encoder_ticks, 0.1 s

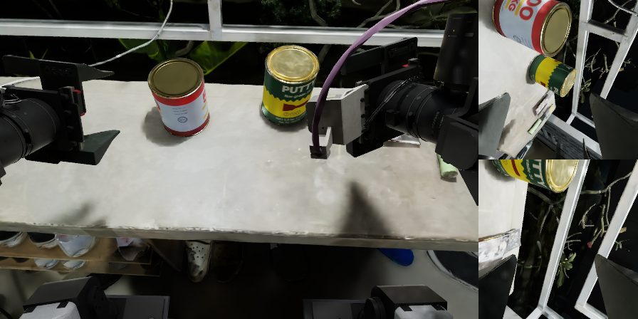R joints 3 56 51 -32 -18 -102, 321 -194 244, 75 35 -56, 52 22 83, 83. L joints 9 47 47 -35 14 -81, 278 200 241, 82 -11 -57, 56 -7 82, 87. Camera -9 -7 586, 50 2 -87, 2 -100 -1
2079,2680,2626,1689,1839,889,83,2153,2585,2584,1644,2202,1130,87

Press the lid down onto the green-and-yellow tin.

done
